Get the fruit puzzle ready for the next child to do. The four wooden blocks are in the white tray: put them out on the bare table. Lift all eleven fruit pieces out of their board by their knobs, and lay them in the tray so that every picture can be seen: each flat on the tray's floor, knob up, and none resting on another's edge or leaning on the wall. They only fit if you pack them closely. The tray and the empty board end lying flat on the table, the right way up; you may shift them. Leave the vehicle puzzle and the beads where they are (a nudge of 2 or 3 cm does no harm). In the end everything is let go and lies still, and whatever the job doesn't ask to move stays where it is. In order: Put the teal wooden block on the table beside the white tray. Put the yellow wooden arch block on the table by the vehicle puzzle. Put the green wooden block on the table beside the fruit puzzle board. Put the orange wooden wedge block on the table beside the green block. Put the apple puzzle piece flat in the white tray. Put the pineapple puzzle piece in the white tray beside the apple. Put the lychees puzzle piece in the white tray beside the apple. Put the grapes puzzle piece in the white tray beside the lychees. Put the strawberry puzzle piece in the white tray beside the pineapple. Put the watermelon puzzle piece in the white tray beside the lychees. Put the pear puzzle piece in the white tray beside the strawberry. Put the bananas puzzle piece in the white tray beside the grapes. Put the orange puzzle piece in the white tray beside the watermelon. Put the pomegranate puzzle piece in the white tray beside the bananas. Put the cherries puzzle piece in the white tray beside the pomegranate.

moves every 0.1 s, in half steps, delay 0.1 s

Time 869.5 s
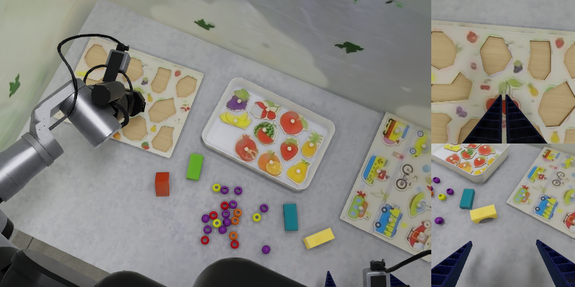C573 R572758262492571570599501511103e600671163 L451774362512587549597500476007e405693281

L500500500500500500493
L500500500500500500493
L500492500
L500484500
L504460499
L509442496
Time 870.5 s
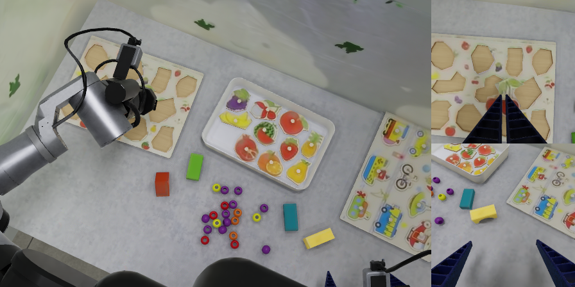C573 R572758262492571570599501511103e600671163 L462759357513587548597501474007e405691284

L627492441499510498493
L628494443500510500493
L625502442500508500493e590548505
L627506441499510498493e594546499
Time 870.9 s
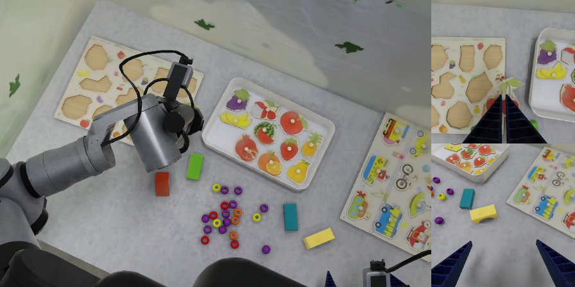C573 R572758262492571570599501511103e600671163 L492758344516587547594500467007e421700287

L594536454499506498493
L562562471500504500493
L526562483
L507544495
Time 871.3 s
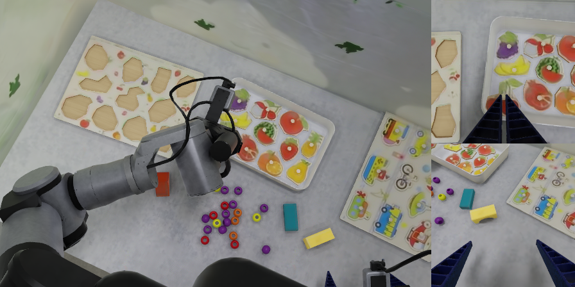C573 R572758262492571570599501511103e600671163 L507767337519587546593499464007e433706285

L496524501
L497508497
hold
hold
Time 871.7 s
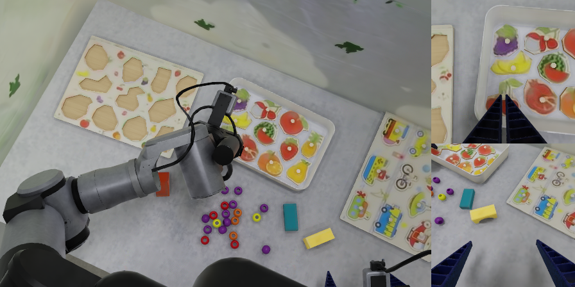C573 R572758262492571570599501511103e600671163 L506770337518587546593500464007e434707284

L499514498
L497526499
L497526497
L497516499
L499508498
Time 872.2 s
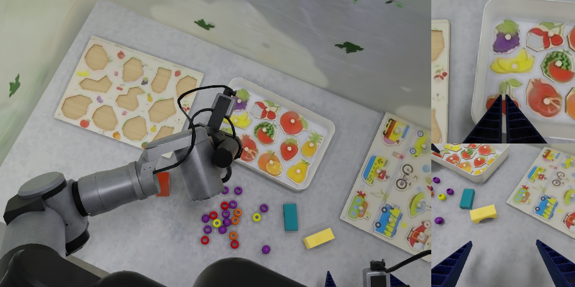C573 R572758262492571570599501511103e600671163 L506774337518587547593500464007e434708283

hold
L499502498500500500514
L499500498500500500512
L500500500500500500509
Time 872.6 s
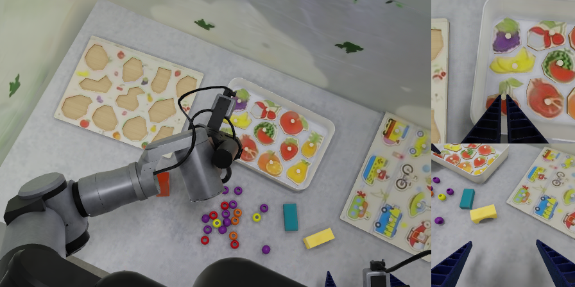C573 R572758262492571570599501511103e600671163 L506774337518587547593500464017e434708283

hold
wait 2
L500494500
L500488500
L499464498
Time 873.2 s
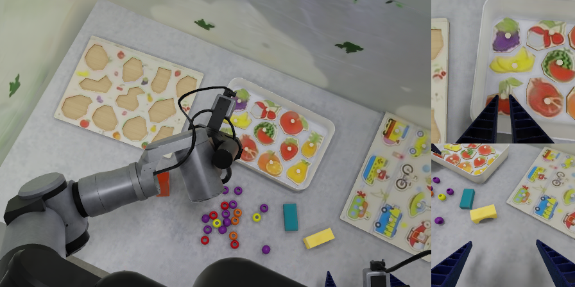C573 R572758262492571570599501511103e600671163 L506774337518587547593500464018e433707283

L496444500
L487416488503506497540
L473398474507510495540
L446416446512520491540
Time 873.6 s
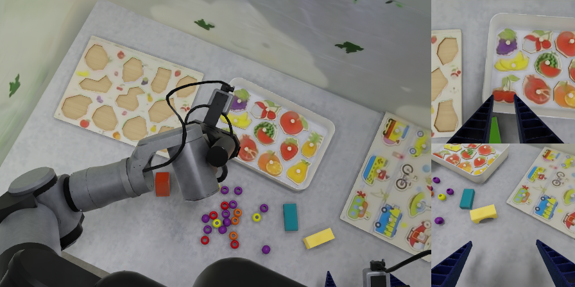C573 R572758262492571570599501511103e600671163 L502758334520586548592500461052e424704282

L427440423515528490540
L412474408515532490539e343448403
L411492406516534487523e342418377
L413508410513528490508
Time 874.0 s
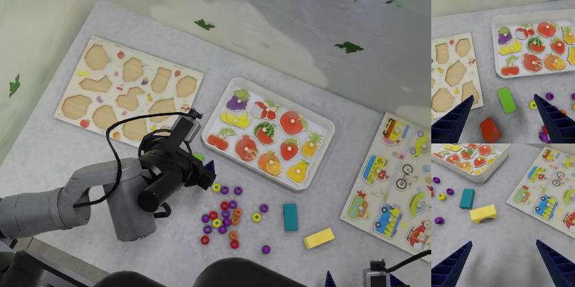C573 R572758262492571570599501511103e600671163 L486750318540576552580498441102e400693269

L424514420510524494500
L448518445507516497500
L465522466504510499500
L484514487
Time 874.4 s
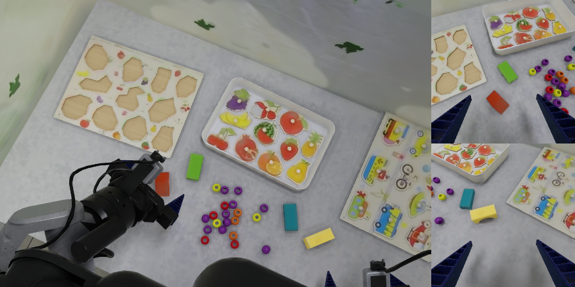C573 R572758262492571570599501511103e600671163 L476753306550570551571500430102e384679253

L490508497
hold
hold
hold
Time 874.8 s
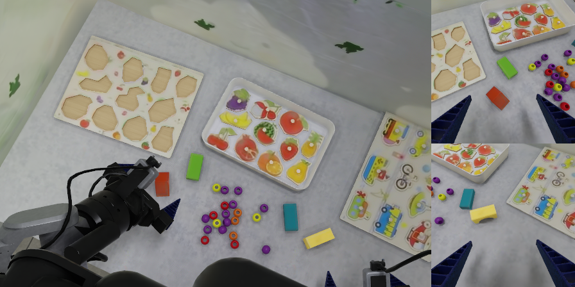C573 R572758262492571570599501511103e600671163 L475754306550571550571500430102e383677252

hold
hold
hold
hold
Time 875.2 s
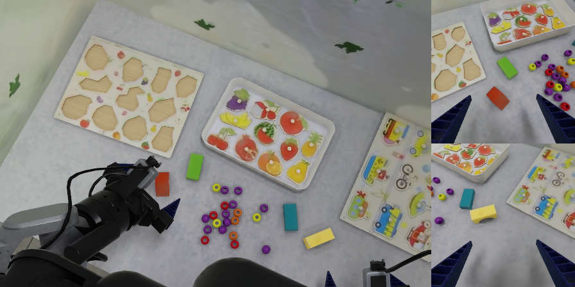C573 R572758262492571570599501511103e600671163 L475754306550571550571500430102e383677252

hold
hold
hold
hold
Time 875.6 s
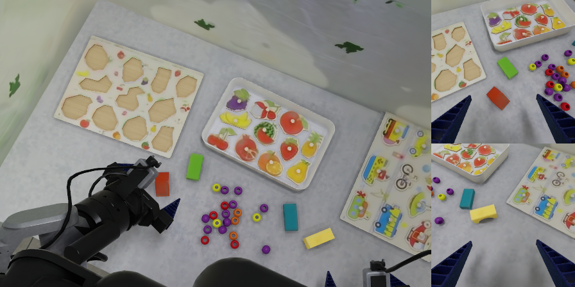C573 R572758262492571570599501511103e600671163 L475754306550571550571500430102e383677252

hold
hold
hold
hold
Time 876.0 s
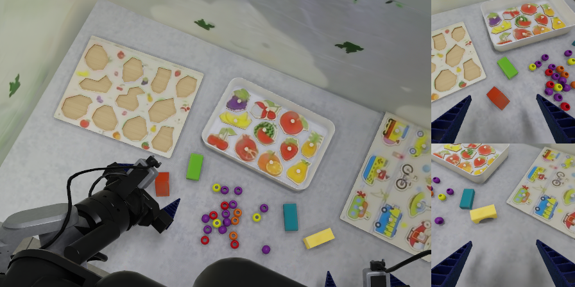C573 R572758262492571570599501511103e600671163 L475754306550571550571500430102e383677252

done
